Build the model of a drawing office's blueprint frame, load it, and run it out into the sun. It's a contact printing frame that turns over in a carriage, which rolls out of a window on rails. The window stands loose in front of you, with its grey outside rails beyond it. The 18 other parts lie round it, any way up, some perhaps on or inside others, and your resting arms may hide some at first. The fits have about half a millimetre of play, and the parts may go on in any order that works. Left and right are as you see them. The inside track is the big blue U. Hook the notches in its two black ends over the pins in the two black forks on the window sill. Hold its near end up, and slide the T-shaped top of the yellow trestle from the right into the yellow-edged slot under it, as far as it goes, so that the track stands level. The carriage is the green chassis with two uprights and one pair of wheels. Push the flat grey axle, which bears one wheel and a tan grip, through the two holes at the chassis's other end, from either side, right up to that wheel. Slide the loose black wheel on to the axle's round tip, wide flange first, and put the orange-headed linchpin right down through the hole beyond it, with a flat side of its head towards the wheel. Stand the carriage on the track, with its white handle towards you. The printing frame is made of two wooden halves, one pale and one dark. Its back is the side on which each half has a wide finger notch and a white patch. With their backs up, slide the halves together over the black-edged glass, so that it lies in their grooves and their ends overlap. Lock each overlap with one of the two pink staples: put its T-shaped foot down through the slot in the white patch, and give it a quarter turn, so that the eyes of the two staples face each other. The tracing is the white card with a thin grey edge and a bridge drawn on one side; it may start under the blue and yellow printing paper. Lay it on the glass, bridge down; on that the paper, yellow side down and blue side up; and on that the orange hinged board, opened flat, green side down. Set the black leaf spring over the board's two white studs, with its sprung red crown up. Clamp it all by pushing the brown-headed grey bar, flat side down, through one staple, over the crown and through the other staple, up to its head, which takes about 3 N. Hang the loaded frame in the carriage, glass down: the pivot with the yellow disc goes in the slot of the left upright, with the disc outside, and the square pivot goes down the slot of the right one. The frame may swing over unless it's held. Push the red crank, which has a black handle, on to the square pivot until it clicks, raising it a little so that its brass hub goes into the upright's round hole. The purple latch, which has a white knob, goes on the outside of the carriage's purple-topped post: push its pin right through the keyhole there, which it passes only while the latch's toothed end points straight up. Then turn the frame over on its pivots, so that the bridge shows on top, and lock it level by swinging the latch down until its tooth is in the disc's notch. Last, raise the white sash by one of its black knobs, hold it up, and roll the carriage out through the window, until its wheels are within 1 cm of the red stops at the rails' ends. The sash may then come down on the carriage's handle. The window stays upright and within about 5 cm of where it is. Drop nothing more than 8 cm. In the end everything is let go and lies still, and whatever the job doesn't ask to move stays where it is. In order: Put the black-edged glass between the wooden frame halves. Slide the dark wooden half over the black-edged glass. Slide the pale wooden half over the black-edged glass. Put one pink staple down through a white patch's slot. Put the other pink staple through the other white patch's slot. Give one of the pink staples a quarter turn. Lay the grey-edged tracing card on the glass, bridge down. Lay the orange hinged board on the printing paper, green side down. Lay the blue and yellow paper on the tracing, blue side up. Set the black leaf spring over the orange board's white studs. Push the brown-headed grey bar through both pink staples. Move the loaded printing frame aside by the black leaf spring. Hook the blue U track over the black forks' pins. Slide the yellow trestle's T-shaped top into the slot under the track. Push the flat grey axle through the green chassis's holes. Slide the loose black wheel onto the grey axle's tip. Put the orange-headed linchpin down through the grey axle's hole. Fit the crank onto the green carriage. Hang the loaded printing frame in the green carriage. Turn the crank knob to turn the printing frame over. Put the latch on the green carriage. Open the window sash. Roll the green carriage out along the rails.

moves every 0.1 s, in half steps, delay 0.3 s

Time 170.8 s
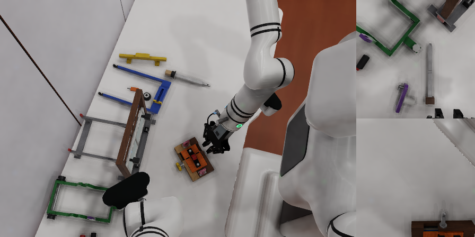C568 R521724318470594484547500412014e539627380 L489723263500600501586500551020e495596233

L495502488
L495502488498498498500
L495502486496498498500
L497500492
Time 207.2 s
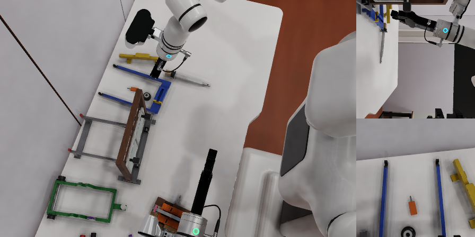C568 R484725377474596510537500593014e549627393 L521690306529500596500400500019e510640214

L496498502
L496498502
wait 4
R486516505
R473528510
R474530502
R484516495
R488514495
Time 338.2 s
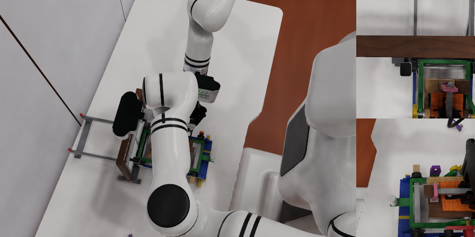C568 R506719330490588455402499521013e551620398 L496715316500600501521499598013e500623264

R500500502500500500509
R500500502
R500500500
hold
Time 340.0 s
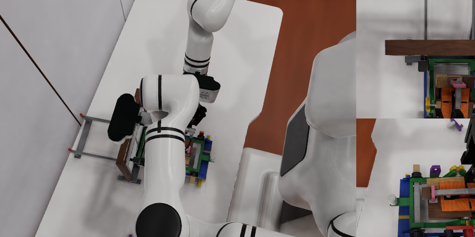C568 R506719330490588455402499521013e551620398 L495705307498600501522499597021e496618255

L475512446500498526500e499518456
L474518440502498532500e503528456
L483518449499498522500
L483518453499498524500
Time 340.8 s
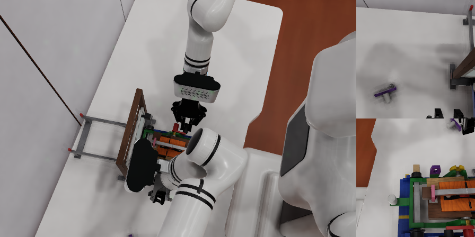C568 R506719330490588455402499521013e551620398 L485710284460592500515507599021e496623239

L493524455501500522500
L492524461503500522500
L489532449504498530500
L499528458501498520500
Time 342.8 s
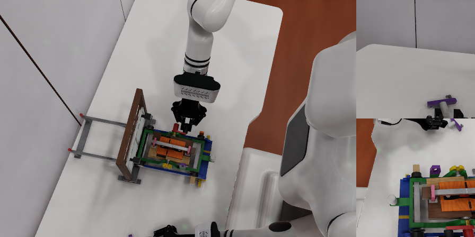C568 R506719330490588455402499521013e551620398 L482732257409542500501503600021e525661232

hold
hold
hold
L486502501500494500500
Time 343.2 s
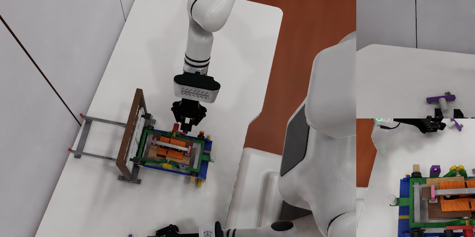C568 R506719330490588455402499521013e551620398 L483733257409542499500502600021e529663232

L474504502500488502500
L476504504500488500500
L484508505500494498500
L484506501
L486506499500498500500
L486506497
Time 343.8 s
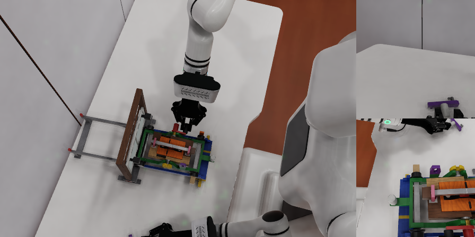C568 R506719330490588455402499521013e551620398 L478733257409542493493502600021e528663234

L486506499e504502494
L486506499e504502492
L490506497
L496504498
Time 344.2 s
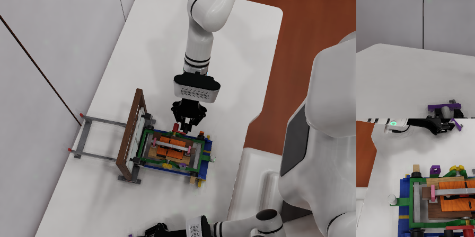C568 R506719330490588455402499521013e551620398 L475734257410542492492502600021e528663234

hold
hold
hold
L500500500500500500479
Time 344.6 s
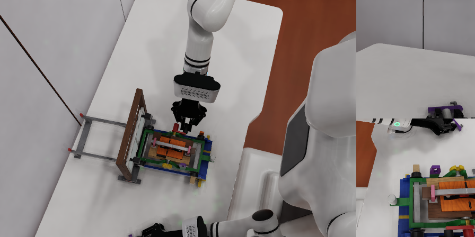C568 R506719330490588455402499521013e551620398 L474735257410542492492502600021e528663233

L500500500500500500479
L500500500500500500489
L500500500500500500489
L500500500500500500489
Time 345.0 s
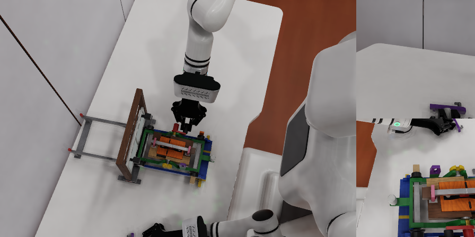C568 R506719330490588455402499521013e551620398 L474735257410542492492502600012e528663233

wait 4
L500474502500504496490
L500448502500508494490
L490440497499518490490
L490448499497526482490
L490454501497532482490
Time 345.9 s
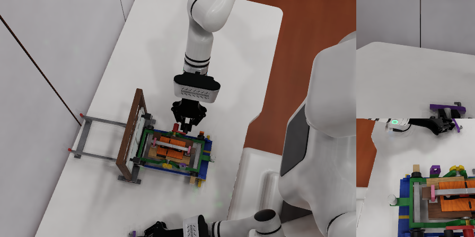C568 R506719330490588455402499521013e551620398 L475731258411545495495501600012e523659230

L492456503497534486490
L496458508499536490490
L499458514500538494490
L505464516498538502490
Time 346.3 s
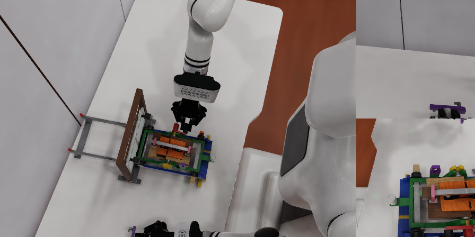C568 R506719330490588455402499521013e551620398 L476722260419557514518501598012e512646221

L509466521498538508490
L516472527497536514490
L516474527497534520490
L520482527495530524490
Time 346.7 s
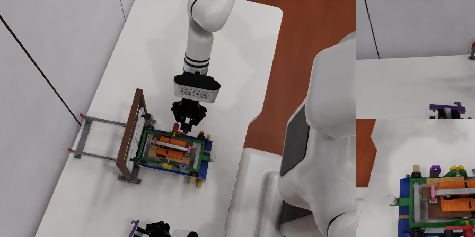C568 R506719330490588455402499521013e551620398 L478715264426558535544502590011e506635215

L520486525492526528490
L524488528492522530490
L524490526492520530490
L525494524490520529490
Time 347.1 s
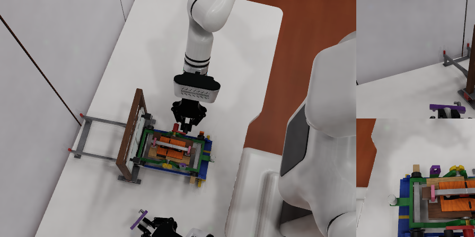C568 R506719330490588455402499521013e551620398 L481711269427547549561515577011e507636215

L523494521488518531490
L523496521490516531490
L523496523490516531490e532538506
L523498521488516531490
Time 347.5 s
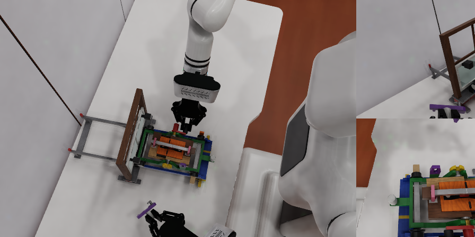C568 R506719330490588455402499521013e551620398 L485709274425534556566537566011e511645217

L521498519488514531490
L523498517486514531490
L523498519486514531490
L521498517488512531490
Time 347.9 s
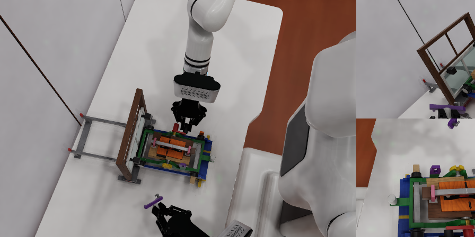C568 R506719330490588455402499521013e551620398 L489709278425522562561558554011e517652219

L521498517488512533490
L521500517486514533490
L521500517486514531490e528518498
L521500515486514531490e528516496
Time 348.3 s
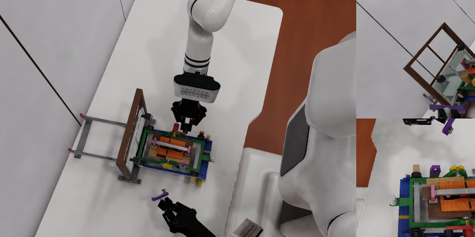C568 R506719330490588455402499521013e551620398 L493708281427510568549577541011e523657222

L519504513486512531490
L519502515484514531490
L521502517484514531490
L519502515486514531490
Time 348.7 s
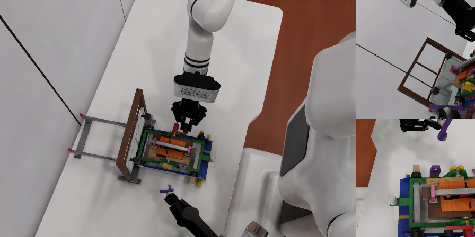C568 R506719330490588455402499521013e551620398 L496708284433501574532590528011e528661222

L521502515486514531490
L521502519484514531490
L521504521486512527490
L515502517491508517490
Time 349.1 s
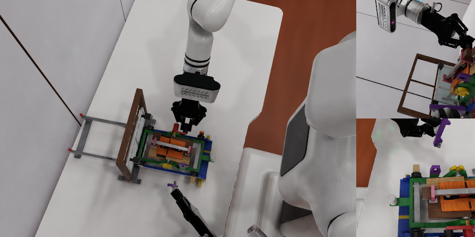C568 R506719330490588455402499521013e551620398 L500709287441495581512598515011e532663224

L509502515496504506490
L505500516e500500496
L505500516e504500496
L507502512
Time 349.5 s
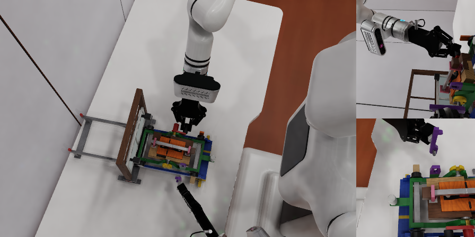C568 R506719330490588455402499521013e551620398 L502709291446494584499600507011e534664225

L505502512500500502490
L503500514
L501500510
L500500506
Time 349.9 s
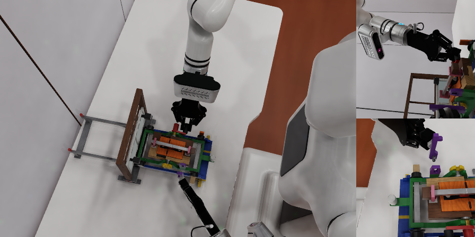C568 R506719330490588455402499521013e551620398 L504709294447493585499600507011e534664225

hold
hold
hold
hold
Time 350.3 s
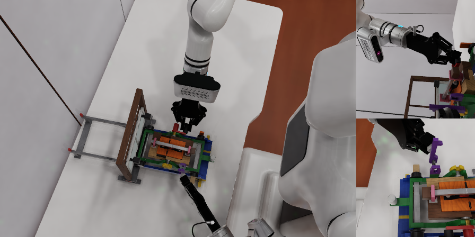C568 R506719330490588455402499521013e551620398 L504709295447493585499600507011e534665226

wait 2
L502498504500498504490
L505500510500496508490
L505500510500498506490
L503500508
L501500508
L502500506
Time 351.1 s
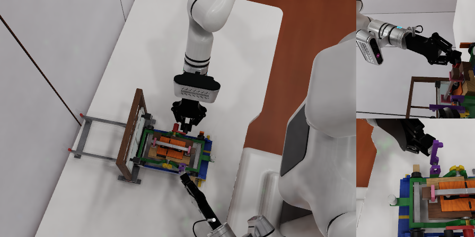C568 R506719330490588455402499521013e551620398 L504709297446491584495600507011e536665227

hold
hold
hold
L502500504
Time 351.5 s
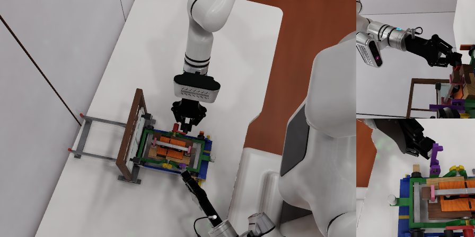C568 R506719330490588455402499521013e551620398 L505709298446491584494600507011e536666228

L502500506500498500490
L501500508
L501500508
hold
hold
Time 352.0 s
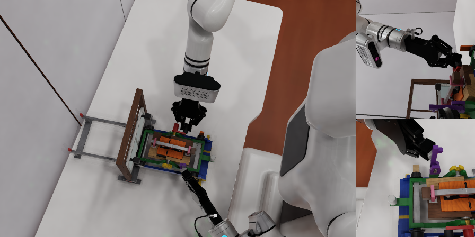C568 R506719330490588455402499521013e551620398 L505709299446491583494600507011e536666229

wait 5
R500494500 L500500500498500496490
R500488500 L498500500497500492490
R496484500 L494500498495500484490
R494484498 L492500498495500480490
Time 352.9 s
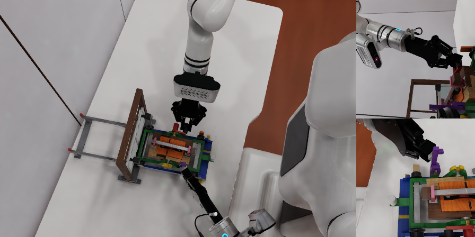C568 R506719331490589455402499521013e551620398 L505709300445492583496600506011e534665229

R492484500 L490500497494500476490
R490484499 L490500497492500473490
R488484499 L490500497492502473490
R486484499 L490500497494502476490
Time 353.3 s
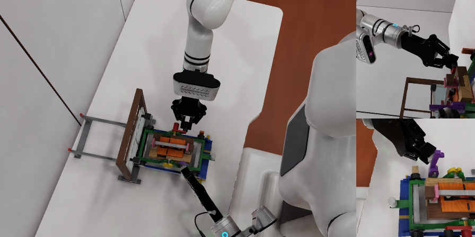C568 R506717331490589455402500521013e551618398 L505709300444503583511599503011e526660227

R484486501 L490500497494500474490e459460487
R484488501 L490500497494500474490
R482488501 L490502497494500474490
R480490503 L490502497492500473490
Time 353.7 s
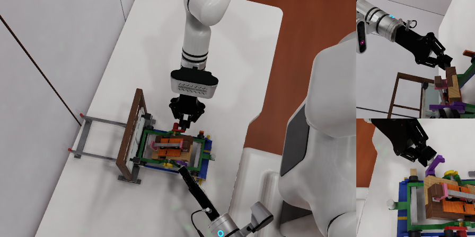C568 R505714331490589455402500521013e550617398 L503709300447518583531595499011e516653226

R478492503 L490502497492500473490
R480496501 L492502498494500474490
R480498501 L492502498494500474490
R480498501 L492502498492502473490
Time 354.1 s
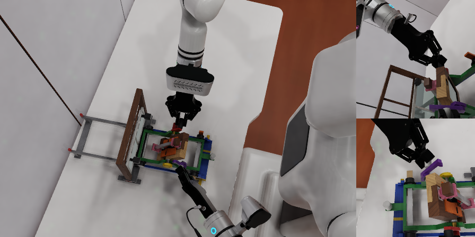C568 R502713332490589455402500521013e549617398 L502709300452532582549587495011e508644226

R478500501 L494502498492502473490
R480504501 L494504498494500474490
R488506499 L490504497494500474490
R490506497 L490502499492500473490
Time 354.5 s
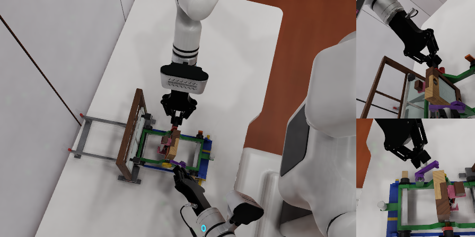C568 R498712332489589455402499521013e548617396 L501710301460545580566575491011e501633228

R492508498 L490504499492502473490
R492510498e499518492 L490504499492502471490
R494510498 L492504498492502473490
R494512498 L492504498492502475490
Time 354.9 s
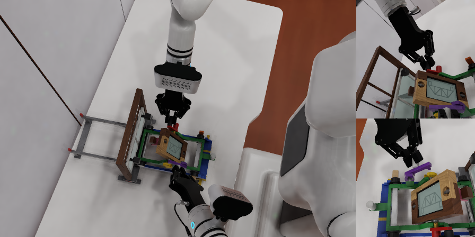C568 R496714333489589455402499521013e547619395 L501710301471555578581558489011e496621230

R496512496 L492502498493502480490
R496512496 L492502498495502484490
R498508496 L492502498497500492490
R500508496 L492500498
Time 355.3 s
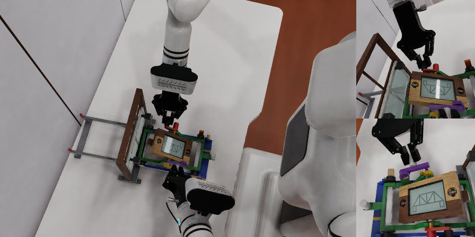C568 R494716333489589455402499521013e546621393 L500711301483564575590540486011e494610233

R500512498 L494500498
R500508496 L494500496
R500504496 L494500496
L494500498
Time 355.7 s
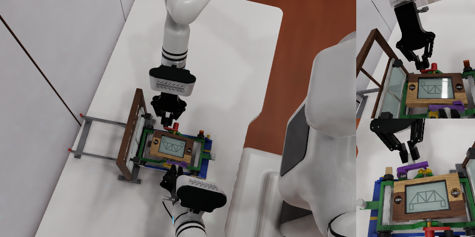C568 R493718333489589455402499521013e546623392 L500711301487565575592537485011e494607234

L494500498
L494500498
L494500498
L494500498
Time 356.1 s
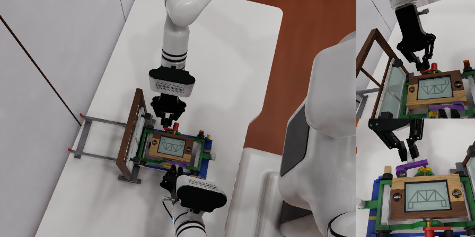C568 R493719333489589455402499521013e546623392 L500711301486565575592537485011e494607234

L494500498
L496500498
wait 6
L498500500498500494490
R502502500 L498502500499500490490
L498502502497502486490
L498504502495502480490
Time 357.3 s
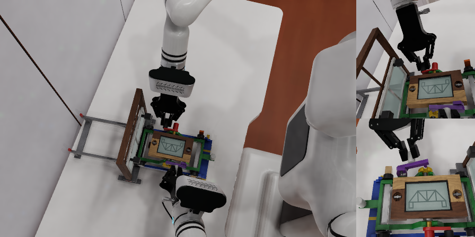C568 R493719333489589455402499521013e546623392 L500711301487566574593534486011e494606234

L498504502495504480490
L498502502495504482490
L498502502495504484490
L498502502495504484490
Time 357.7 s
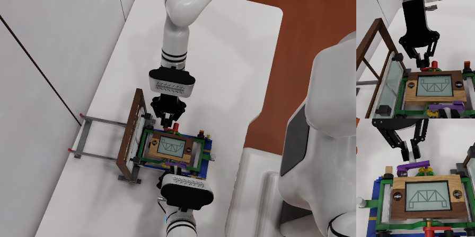C568 R493719333489589455402499521013e546624392 L499712301497569573597520486011e494603236

L498502502497504486490
L498502502499504488490
L500502502498504494490
hold
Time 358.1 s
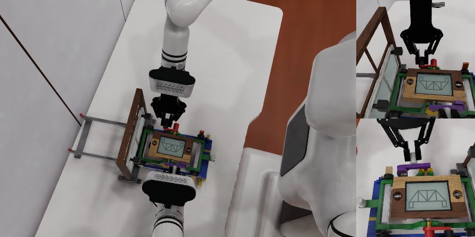C568 R493719333489588455402499521013e546624392 L499713300506571570599506485011e494601239

hold
hold
hold
R500500500500500500514 L500500500500500500514
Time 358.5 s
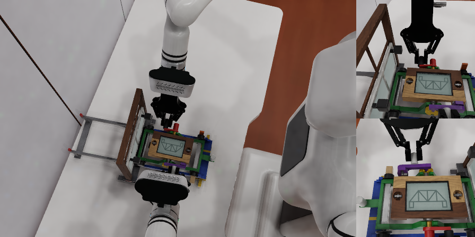C568 R493719333489588455402499521013e546624392 L499713301509571570599503484011e494601241

R500500500500500500506 L500500500500500500508
R501478508500506500500 L499486486500500500505
R503456520502512500500 L500470474
R499454524504524502500 L508470472504494502500
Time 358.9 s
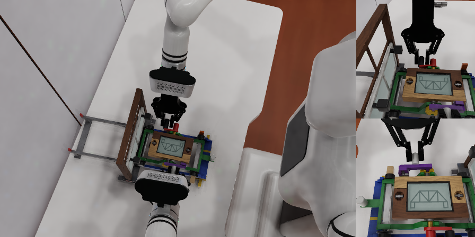C568 R494719333490588454402500521022e547622393 L498713301509571570599503484019e494600241

R495462520506534502500 L515474481508488502500
R491466513506536502500 L527490490510478499500
R487468511506536504500 L532498500512474501500
R485470509506534504500 L544504503512470497500
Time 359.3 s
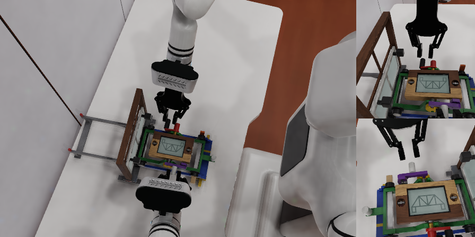C568 R496711334485589457407502538019e548616397 L500707296505569572599505488018e495599235

R486472507506532502500e498472502 L546504507512468495500
R484474505506534502500e496482498 L551508513510470495500
R488480505506534502500 L555510517508470493500
R486482505504532502500 L559512522505470490500
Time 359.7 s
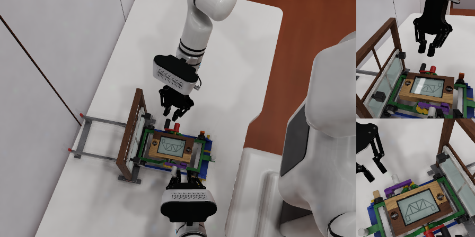C568 R495706334475590465421502562019e549608399 L507707297489562578599508507018e496607226

R484484505504534500500 L559516526503470490500
R482486501504534500500 L556520530501470490500
R482488495504532500500 L554522529499470490500
R484490497502532500500 L548524531499472490500
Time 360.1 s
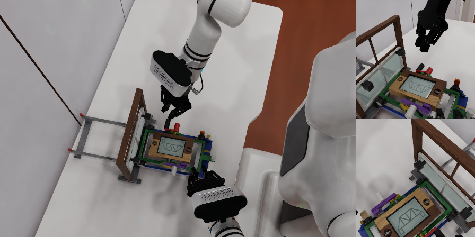C568 R494703335468592476442501581019e546606397 L516709301474560576596505528018e500626224

R486492495502528500500 L540524529499476490500
R488494497502520500500 L529518522499484492500
R484494495502522500500 L517506513500492496500
R480496499502532500500 L506500506
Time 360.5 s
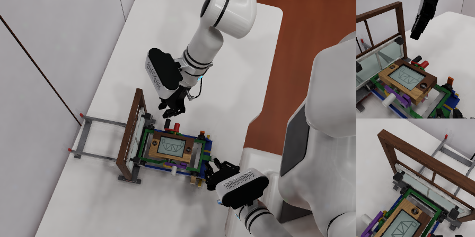C568 R492701335465592486463501593019e542606392 L524714306463563568588502547018e508645228

R478496495500534500500 L502498504
R480498495500534498500 L500496504
R480498497500534498500 L500496504
R482500495500530498500 L500496504
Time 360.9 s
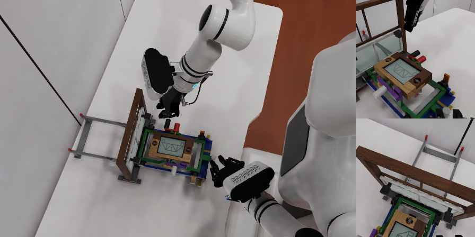C568 R490701335464593494484500599019e538607387 L526716307461564566587501550018e512650230

R486500495500522500500 L502496504
R486500493500520500500 L502496504
R484500497500526498500 L502498504
R484498495498524498500 L502498504
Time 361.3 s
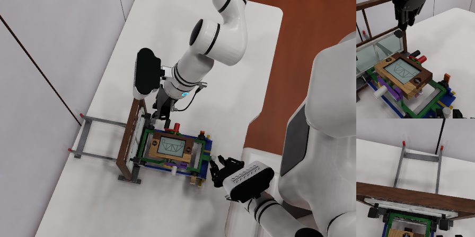C568 R487701335465594502506500600019e534609380 L525716307461564566587501550018e512650230

R492498496500510500500 L502496504
R496498498 L502496504
R496498500 L502498504
R494498500 L502498504
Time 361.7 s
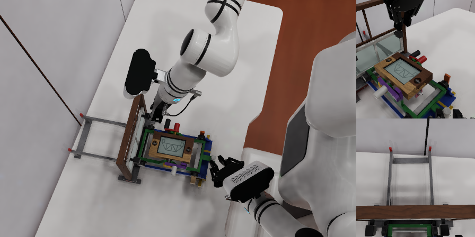C568 R485702334467594507521500598019e532610376 L525716307461564566587501550018e512650230

R494498502 L502498504
R496498502 L502496504
R496498502 L502496504
R496498502 L502498504
R496498502 L502498504
R496498502 L502498502
R496498502
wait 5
